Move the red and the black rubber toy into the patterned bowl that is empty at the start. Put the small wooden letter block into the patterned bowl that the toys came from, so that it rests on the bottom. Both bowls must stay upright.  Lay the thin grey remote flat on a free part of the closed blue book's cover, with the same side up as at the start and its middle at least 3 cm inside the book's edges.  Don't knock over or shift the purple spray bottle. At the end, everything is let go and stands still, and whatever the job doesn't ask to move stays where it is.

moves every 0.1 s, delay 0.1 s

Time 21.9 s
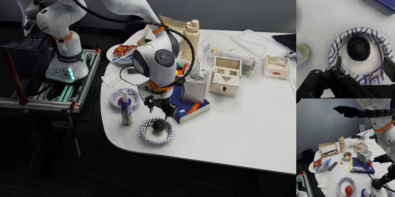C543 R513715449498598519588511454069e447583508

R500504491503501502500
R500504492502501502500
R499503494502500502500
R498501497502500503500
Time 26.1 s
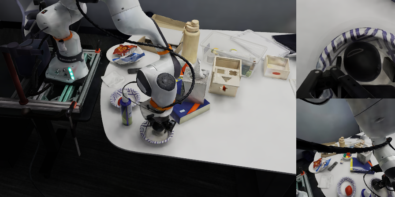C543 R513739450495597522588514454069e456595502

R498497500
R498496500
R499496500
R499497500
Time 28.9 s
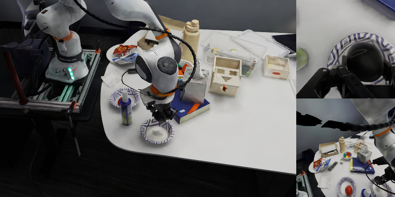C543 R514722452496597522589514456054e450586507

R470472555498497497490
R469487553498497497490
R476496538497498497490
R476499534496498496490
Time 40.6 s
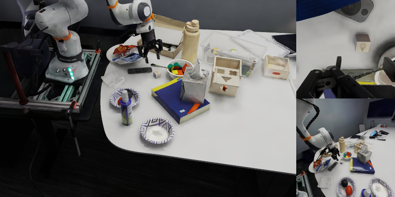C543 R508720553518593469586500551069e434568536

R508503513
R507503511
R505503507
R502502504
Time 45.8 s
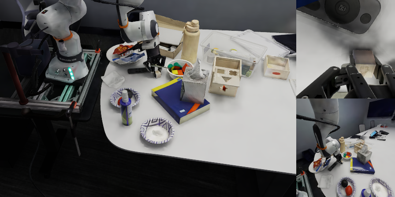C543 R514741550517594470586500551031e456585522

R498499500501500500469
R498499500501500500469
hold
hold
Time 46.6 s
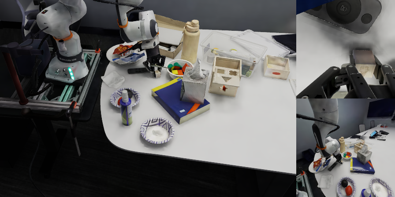C543 R514740550518594470586500551031e455583523

R491453514500502500490
R487437517499502501490
R485426516498504501490
R483422513496506500490
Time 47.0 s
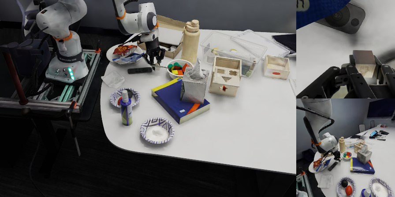C543 R512729556516595473588499547031e447576529

R484421501495508499490
R485421489495509499490
R491436470495509498490e409485570
R496450457496509498490e431494548
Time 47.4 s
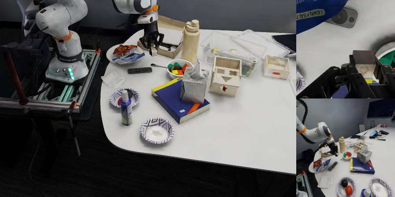C543 R509709559511595471593500537031e424566546

R497463453496509499490
R498479452498509502490
R498491454500509504490
R499499455501510505490
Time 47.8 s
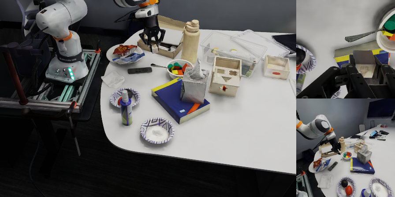C543 R509697545513593466597496526031e409564557

R499502469502507506490
R500504469502507506490
R502504467502507506490
R505504461502509506490
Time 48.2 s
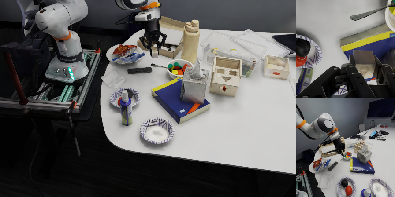C543 R509696533510593465599495515031e409564556

R505505470502506506490
R507506469502508506490
R508506468503509505490
R509505462503512505490
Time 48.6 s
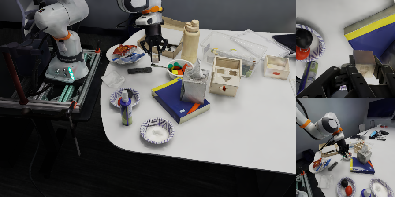C543 R510696521506593464600496507031e412564553

R508506471503509505490
R509506469503510505490
R509507467503511505490
R510506461503512505490
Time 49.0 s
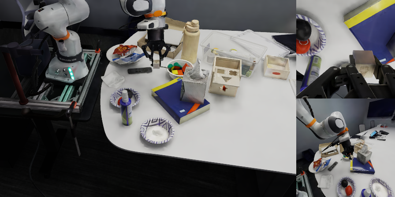C543 R511695510502593464600496496031e416564548

R509507471503509504490
R510508469503510504490
R509508466503511504490
R510508459503513505490
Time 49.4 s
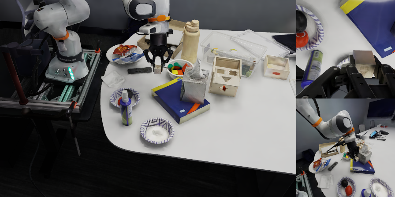C543 R513695500499593464599496486031e420564542

R509508469503509505490
R510509467503510504490
R510509464503510504490
R510509458503512504490
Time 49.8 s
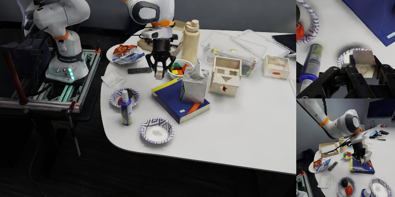C543 R514695489495593464597496476031e424565535

R508509467503509504490
R509511466504509504490
R508513463504510504490
R509513457503511504490
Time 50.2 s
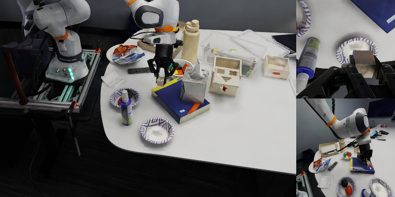C543 R515695479492593465595496468031e426566529

R508513467503508504490
R506520467503508504490
R505527466503509504490
R503531461503510505490
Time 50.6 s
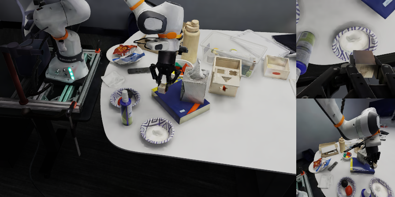C543 R517695468490594466591495460031e429569522

R501540462504510505490
R500545466504510504490
R499546473504508504490e527528463
R500541480503507504490e524525470
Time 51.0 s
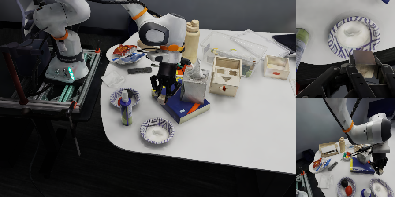C543 R516703456486594468587496450031e434574512

R502536486502505503490
R504532492502503502490
R504529495502502502490
R503527495502502502490
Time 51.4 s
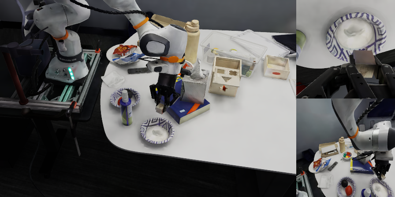C543 R514710452483594470584498446031e437578507

R502525495502502502490
R502524496502502502490
R502524496501501503490
R502524497501501503490
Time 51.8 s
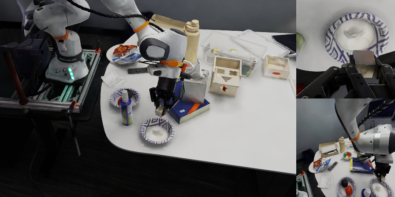C543 R514713450483594471583498444031e438579505

R503523497
R503520498
R503518498
R503516499
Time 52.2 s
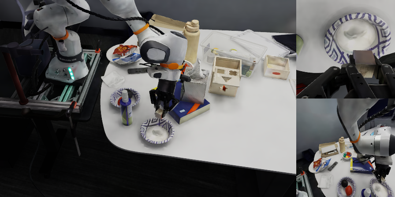C543 R514716450482594471582498443031e439581504

R503515499
R503514500
R503514500
R502513500
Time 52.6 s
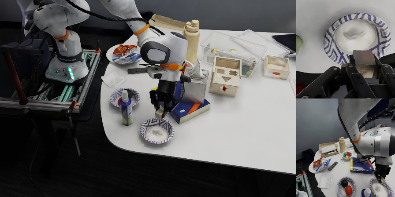C543 R514717450482594471582498443031e440581503

R501510499
R500505499
hold
R498497499
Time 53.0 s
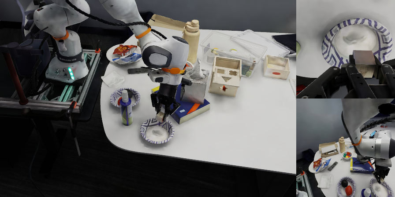C543 R515721450481594472582500443031e442584501

R497496500
R497496501
R498497501
R498497501
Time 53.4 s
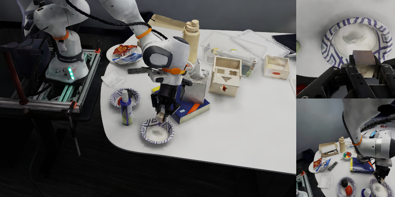C543 R515721449480594472582500443031e442584501

R498497501
R498497501
R498497501
R498498501
R498498501
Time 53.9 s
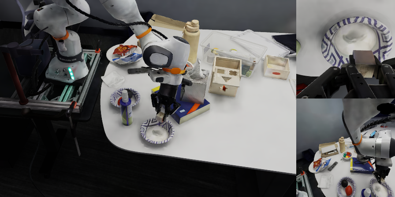C543 R515720449480594472582500443031e442584501

R498499502
R498500502
R498501502
R499501502
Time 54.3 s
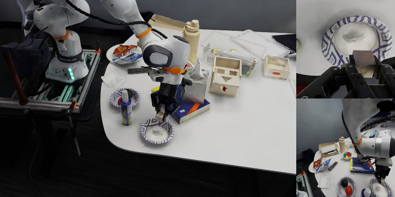C543 R515720449480594471582500443031e442583501

hold
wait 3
R499515497
R498528495
R498539492
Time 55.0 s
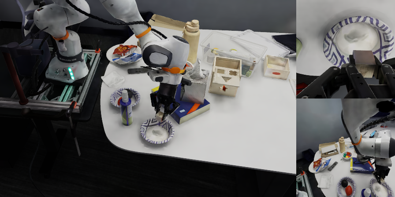C543 R514720449479594471582501443031e442584501

R500540491
R502540490
R505535490500501497490
R507530489500501497490
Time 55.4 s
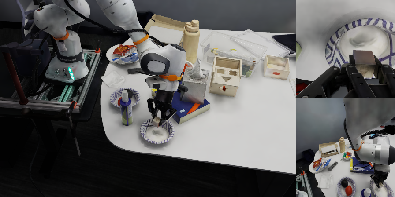C543 R510729448478594472583503444031e443587498

R508525489499501497490
R509522490499502497490
R509521491499502497490
R509520492
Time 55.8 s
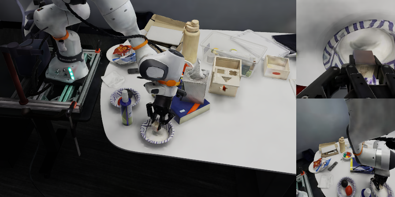C543 R510734447479594472583502444031e445590496

R508520492
R508520491
R508519492
R509517492
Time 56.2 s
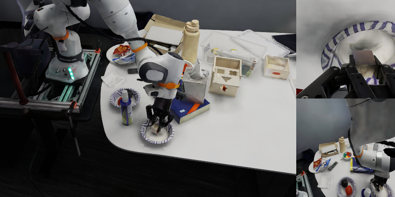C543 R509736446479594473583502444031e445591494

R509514493
R509512494
R509511494
R509511495
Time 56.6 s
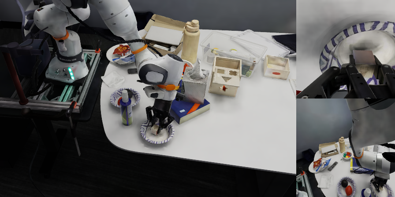C543 R509737446479594473582502443031e446592494

R509511495
R508510496
R505508497
R503504498
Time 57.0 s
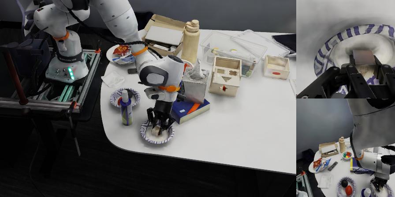C543 R511740445480594472582500443031e447594493

R501501499
hold
hold
hold
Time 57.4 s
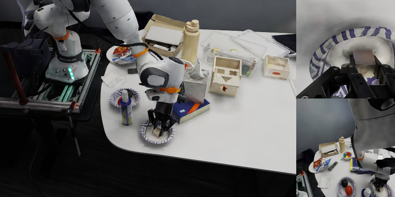C543 R512740444481594472582500443031e448595493

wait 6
R499499501500499501530
R499499501500499501530
R499499501500500501530
R499499500500500500523
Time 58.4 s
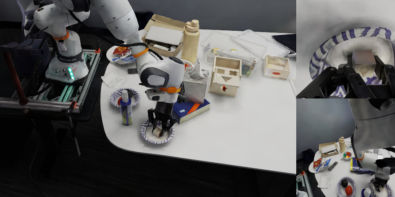C543 R512740444481594472582500443043e448595493

R498499500500500500513
R498499500
R498499500
hold
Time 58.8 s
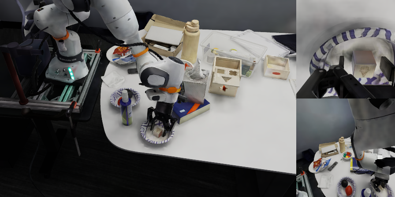C543 R512741445480594472582500443061e448594493

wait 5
R503484504
R505470508
R508452517501497501500
R509438527503494503500
R505433536506487505500
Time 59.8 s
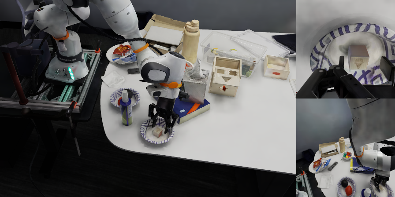C543 R514733446482594470583498444061e446590496

R500433542508481506500
R492443546509477507500
R487453548509475508500
R482467549509475508500
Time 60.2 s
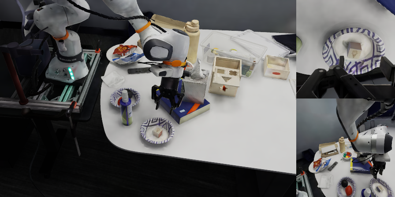C543 R518715457484595472592503460061e440580505

R480477550509475508500
R482486537507482507500
R483491536507482506500
R484494537508480506500
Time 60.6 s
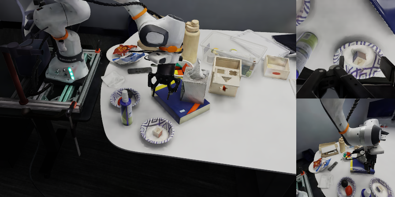C543 R514708470484595474598511482061e434573514

R485496542509477506500
R487495545510475505500
R490495546509474505500
R492494545509473504500
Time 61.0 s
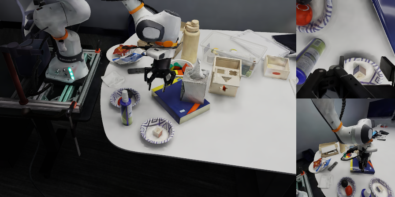C543 R510708482483596478598518504061e431570519

R494494544509473504500
R496494543509474504500
R498494542509474504500
R499494542509474504500
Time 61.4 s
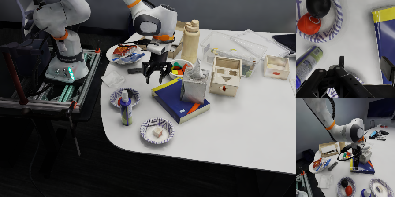C543 R507708496483597481593522531061e429568525

R501494542509473504500
R502494543509473504500
R504494544509473504500
R505494545509473504500
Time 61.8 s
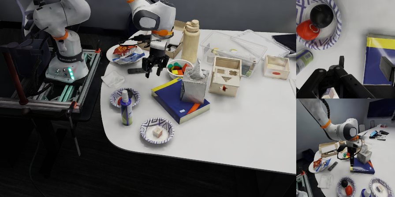C543 R506708508483597485580523555061e428567530

R506494546509473505500
R506494547509473505500
R506493548509474506500
R505493549509474506500
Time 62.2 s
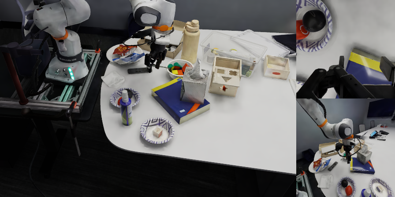C543 R507709520483598487562521575061e428567533

R506493551509474507500
R507493553510473507500
R509494555511474507500e511504502
R511495557511474507500e515505498
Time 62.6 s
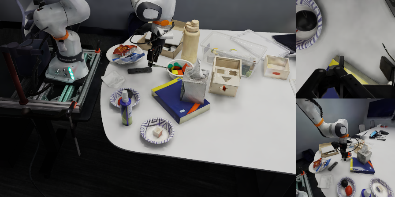C543 R506708533481597488540519590061e429567535

R510495544509481506500
R509498544509482506500
R509502545510482507500
R509502541510484506500
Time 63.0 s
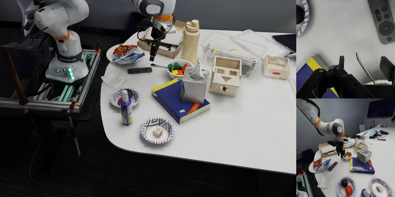C543 R507709546479597488520516597061e431567536

R508508544510483506500
R507512542509483506500
R506514540508484506500
R507512535507487505500
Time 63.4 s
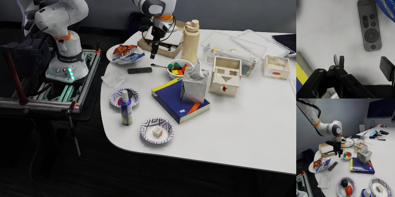C543 R506712556477597491504511599061e436569534

R507512527506489504500
R507512519505491504500
R508512514505493503500
R509511512505494502500
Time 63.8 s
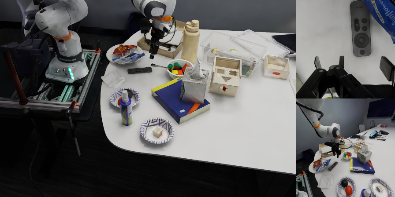C543 R505716561475596491495508600061e441572531

R510509511504495502500
R511508511504495501500
R511508512504495501500
R511508512504495500500
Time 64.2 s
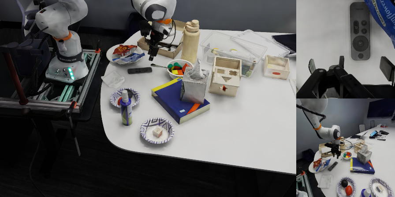C543 R503720562473596491491506599061e444574529

R512507511504495500500
R513504510504496500500
R513502509504497500500
R514500509504498500500
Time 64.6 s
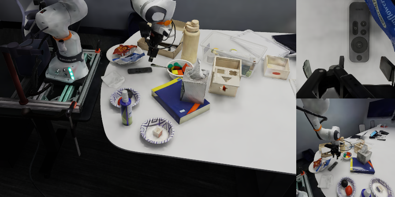C543 R503722563472596491488506599061e446575528

R514499508503498499500
R514499508503498499500
R512499507503498500500
R507500505
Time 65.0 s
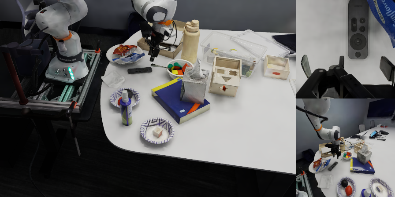C543 R505722564473596493487504599061e447576527

R503501503
hold
hold
R498499499
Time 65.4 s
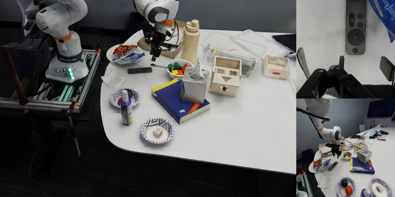C543 R507722566473596495486502599061e448577526

R498498499
R499498499
R499498498
R499498498
R499498498
R499498498
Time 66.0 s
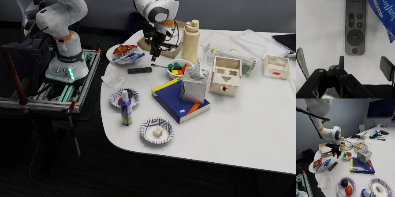C543 R506722566473596494486502599061e449577526

R499498499
R499498499
R495513498
R491526497501501500500
R488536497
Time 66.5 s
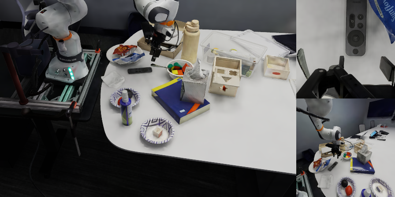C543 R506723565472596494486502599061e449578526

R489538501503501499500
R490537505504502499500
R492533507503502498500
R494529508502502498500
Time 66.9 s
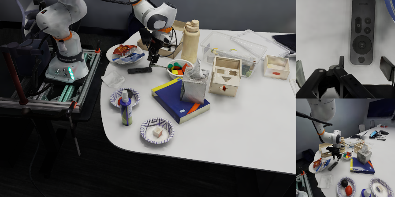C543 R503731562471596494484502599061e453581524

R495524508502502498500
R496520509502503498500
R496518508502503498500
R497517507502503498500
